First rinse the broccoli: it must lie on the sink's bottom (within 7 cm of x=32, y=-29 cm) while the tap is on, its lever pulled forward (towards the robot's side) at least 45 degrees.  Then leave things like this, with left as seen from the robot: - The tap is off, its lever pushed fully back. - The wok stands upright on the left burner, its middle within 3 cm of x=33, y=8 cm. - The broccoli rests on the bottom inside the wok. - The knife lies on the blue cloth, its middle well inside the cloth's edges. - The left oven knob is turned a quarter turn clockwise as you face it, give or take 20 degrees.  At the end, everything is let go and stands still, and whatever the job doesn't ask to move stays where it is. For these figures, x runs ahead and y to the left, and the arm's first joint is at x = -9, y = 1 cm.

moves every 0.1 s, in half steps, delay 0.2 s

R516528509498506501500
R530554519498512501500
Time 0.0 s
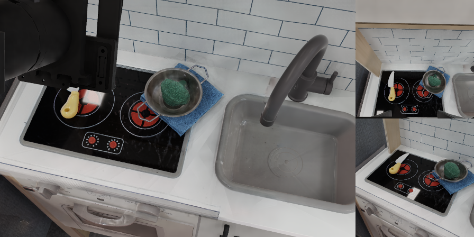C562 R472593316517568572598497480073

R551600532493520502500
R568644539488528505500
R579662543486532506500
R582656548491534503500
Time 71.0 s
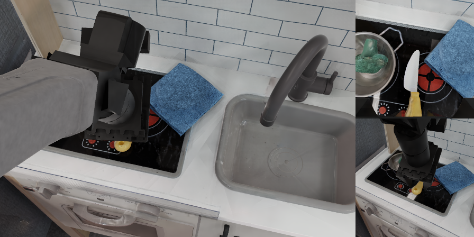C562 R477647317504591541600498496042

R500504500
hold
hold
hold
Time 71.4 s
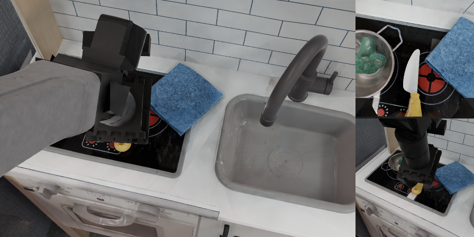C562 R477649317504591540600498496042

hold
R500500500500500500493
R498500499500500500493
R498500499500500500487
R500500500500500500487
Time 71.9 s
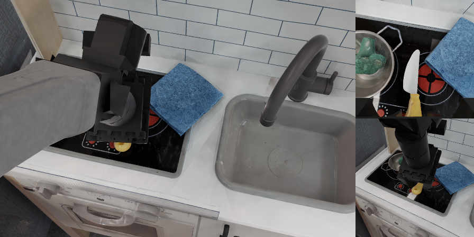C562 R477649317504591540600498496035

R500500500500500500487
R500500500500500500487
R500500500500500500493
R500500500500500500493
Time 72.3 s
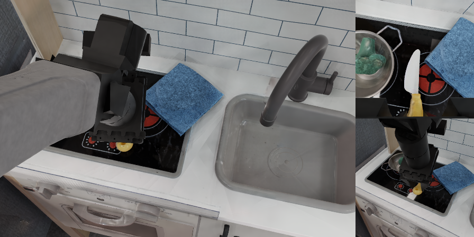C562 R477649317504591540600498496024

R502474494500500500493
R503450489
R544444507500516500490
R583438531502530501490
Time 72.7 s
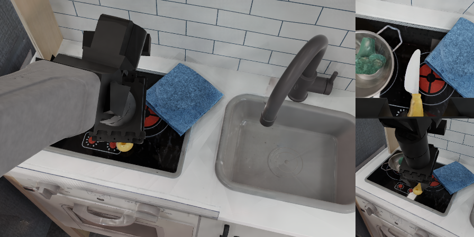C562 R477649317504592540600498496023

R615450555504540499490
R617476554502540499490
R576512533495528503490
R538528518493518504490
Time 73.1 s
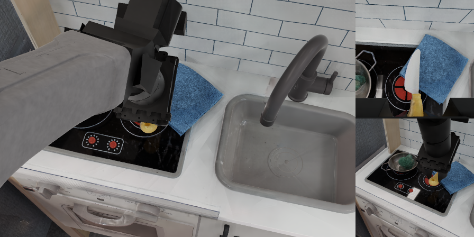C562 R491641324511590542598497481023

R512524508495510503490
R504514507498506501490
R503502509
R503502509
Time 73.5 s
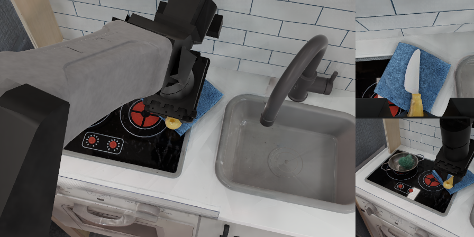C562 R498646326513592537596498471023

R503500509
R503500509
R502498507
R502498507
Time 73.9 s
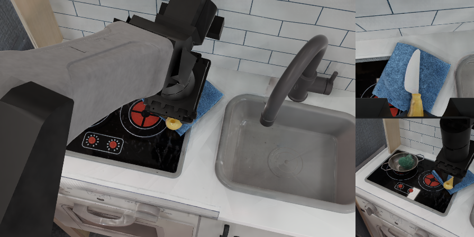C562 R498647326514592537595498470023

R500498506
R500498506
R501498504
R501498504
R501498504
R501498504
R501498504
R501498504
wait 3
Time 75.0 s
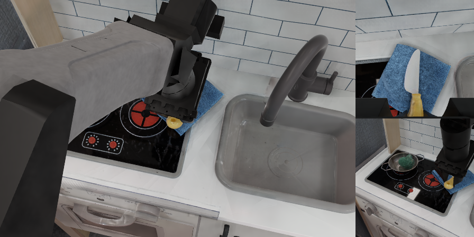C562 R498647327514592538595498470023

hold
R500498500500500500522
R500498500500500500522
R500498500500500500517
hold
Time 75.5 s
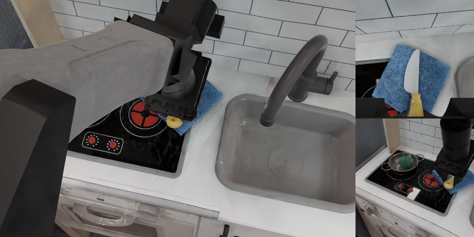C562 R498647327514591538595497470036

hold
hold
hold
hold
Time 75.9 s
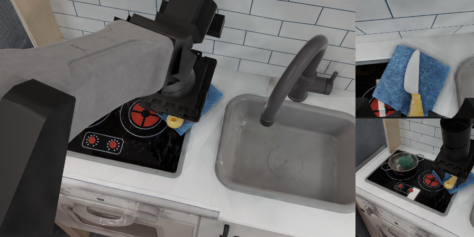C562 R498647327514591538595497470044

R496472486
R491446474
R464428454503498497500
R439414438511496491500
R399430419516492482500
R373460410517490478500
R363486413518492476500
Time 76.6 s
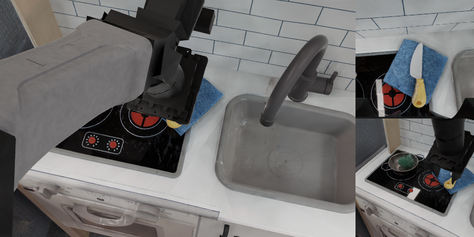C562 R490636319517590541596495472044

R372492420523494473500
R377498436528500471506
R378504447530502469506
R379524464530506471517
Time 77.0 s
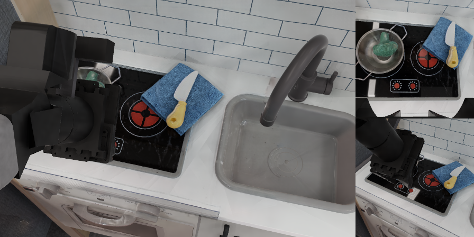C562 R467635305521585548597486483044

R385540474531510474512
R419556486529514473513
R447566497529516473500
R486572506527516473500
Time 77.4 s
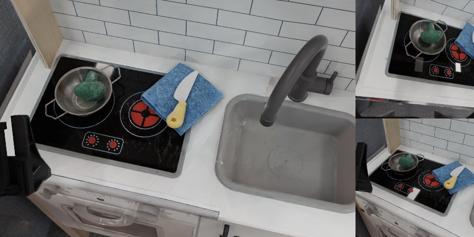C562 R443640298527576560596473491064

R504572514527512473500
R516564517524508476500
R517556520521506479500
R519544520520502481500
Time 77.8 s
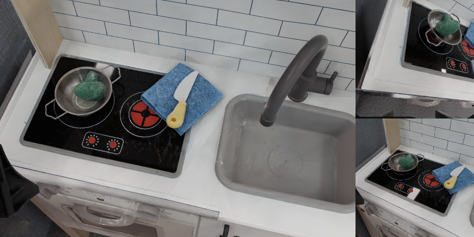C562 R438654297540566563590458487067

R519538520516500480500
R521532515513498483500
R519526512510498486500
R518518510509498492500
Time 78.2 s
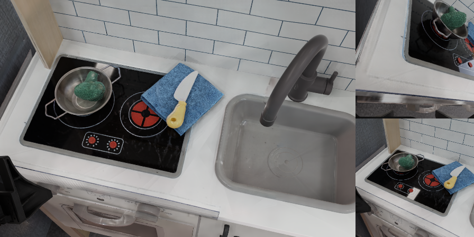C562 R441664299548558566584449484067

R519516508508498494500
R517508505505500497500
R516504501
R515498500
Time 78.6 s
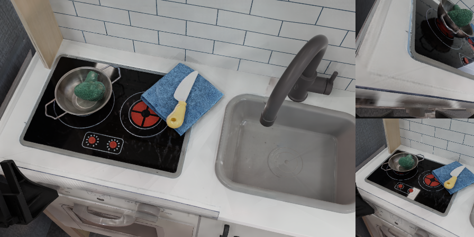C562 R442668300549554569583446484067

R514498496
R514498494
R515500492
R512500493
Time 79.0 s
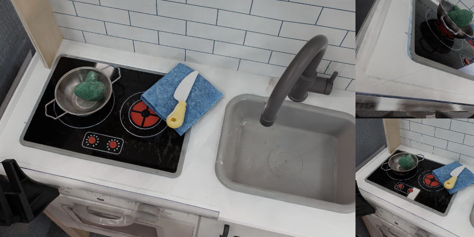C562 R442668301548553570583447483067

R510498495
R505498497
hold
hold
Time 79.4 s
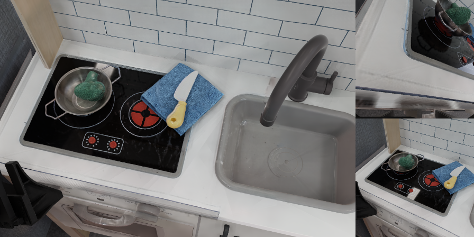C562 R444668300550553569582445483067

R497498503
R497498503
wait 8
R498498501500500500493
R499498502500500500493
R500498500500500500487
R501500498500500500487
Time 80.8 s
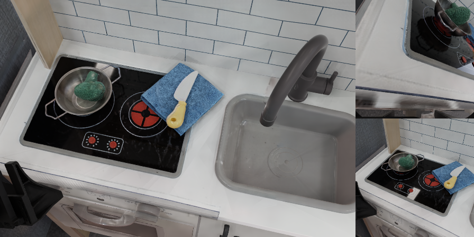C562 R444668300550553569582445483060

R501500498500500500487
R503498497501500498487
R503500497501500498487
R505498497499500496490
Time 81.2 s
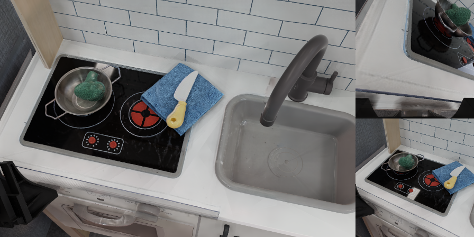C562 R443668300549553569583446483040

R507498496499500496492
R507498496499500496493
R507498496499500496493
R504498499503500511490
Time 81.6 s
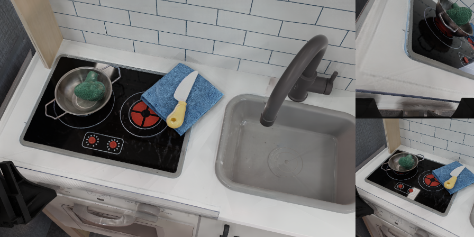C562 R443668300549553569583447483037

R502498501507500525490
R500498500509500540490
R500498500510500545490
R499498502509500547490
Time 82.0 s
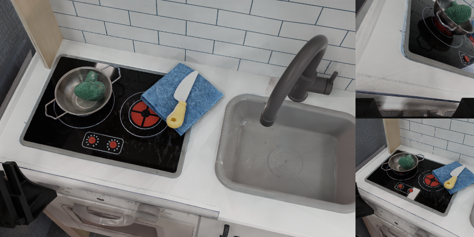C562 R443668301544556570587454482036

R500498500511500545490
R500498500511500545490
R500498500513500548490
R498498499513500548490
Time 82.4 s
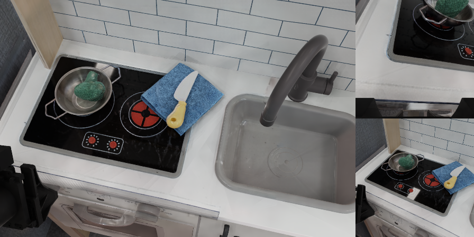C562 R442668301528562573596481480036

R498498499512500550490
R498498499512500550490
R496498501512502550490
R496498501511502534490
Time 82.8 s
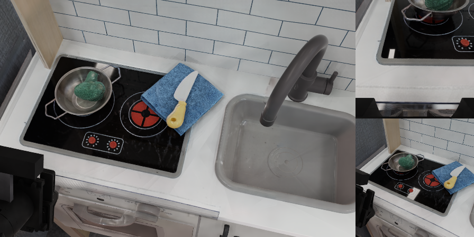C562 R441668301511564576598507480036

R498498499506502521490
R498498499503502511532
R498500499502502509532
R496498499502502509525
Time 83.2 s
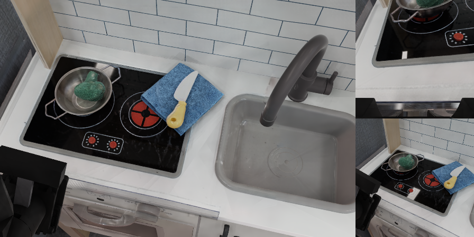C562 R441668301504562578596519480039

R488498505503498509500
R489498503502498509500
R489502501500496506500
R490502499498496506500
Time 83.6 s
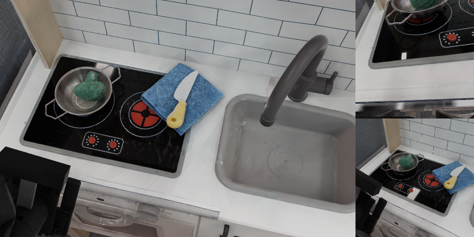C562 R442667301505561579595520478068

R494502498
R496502499
R499502496497500489500
R500502492494500477500
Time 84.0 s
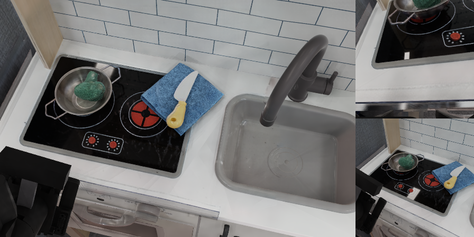C562 R441667301502561579595523479068

R502502492493502467500
R508500500493504462500
R516500501492506458500
R524502497490506455500
